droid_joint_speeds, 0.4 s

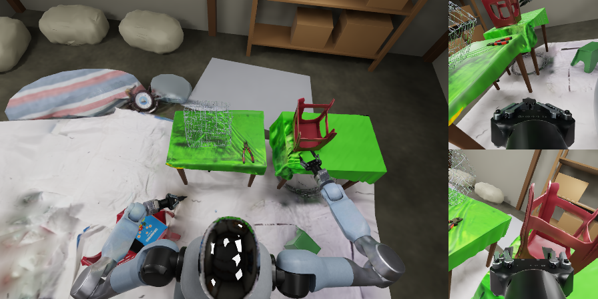R joints -36 15 -19 88 53 6 -2, 618 -417 623, 90 25 -36, 37 -87 33, 63. L joints 90 -38 -33 -97 -12 -18 43, 349 247 475, 46 -72 -52, -89 -37 -28, 0. Camera -4 18 1773, 47 2 -88, 7 -100 1

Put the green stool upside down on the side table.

[-0.04, -0.04, -0.02, 0.01, 0.00, 0.03, -0.01, 0.38, 0.00, 0.00, 0.00, 0.00, 0.00, 0.00, 0.00, 1.00]
